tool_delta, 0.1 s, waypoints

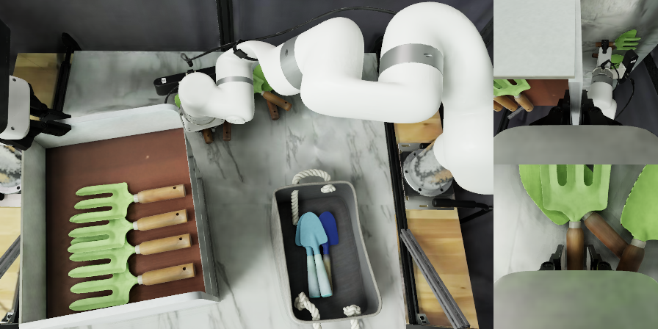R -114 987 466, -5 98 18, 96 0 29, 30. L -315 612 295, 63 77 11, -17 0 99, 11. Camera 1007, 0 94 34, 100 0 0

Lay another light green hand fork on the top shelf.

R501500501500500500470 L499501501500500499489
